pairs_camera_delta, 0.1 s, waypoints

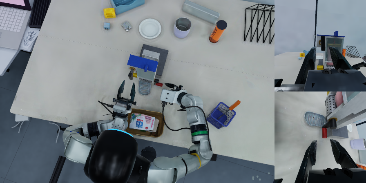R 124 -13 1124, -54 -35 76, 23 -94 -26, 35. L -35 -27 1002, 21 -96 -17, 96 24 -15, 33. Camera 1130, 0 -28 -96

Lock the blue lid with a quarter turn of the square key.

R: position x=+1 y=-1 z=+0 rotation rx=+0.1 ry=+0.2 rz=+0.2 grip=+1 | L: position x=+0 y=-1 z=-6 rotation rx=+0.4 ry=+1.2 rz=-0.2 grip=+1
